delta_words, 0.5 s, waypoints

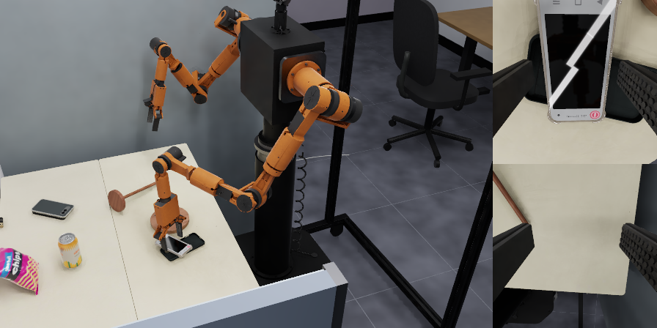R -390 1122 1917, -23 96 -13, -39 4 92, 72. L -259 1289 1395, 5 100 -1, 57 -2 82, 72. Base. Camera 1319, 0 56 83, 100 0 0

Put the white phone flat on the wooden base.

R right 0 L down 6 tipnear 2 B500500500
